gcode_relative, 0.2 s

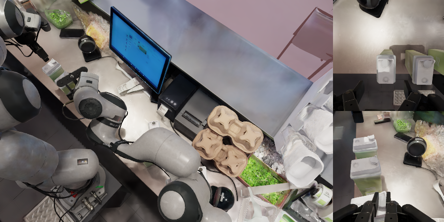R 263 582 222, 17 72 -67, 98 -22 2, 17. L 238 791 277, 0 0 -100, 0 -100 0, 71. Camera 155 -29 1106, 28 26 -92, 67 -74 0

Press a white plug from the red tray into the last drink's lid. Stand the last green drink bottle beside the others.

T1 G91 G1 X0.0 Y-0.3 Z-0.1 A0.0 B0.0 C0.0 S0.1
T2 G91 G1 X0.0 Y0.0 Z0.0 A0.0 B0.0 C0.0 S71.1
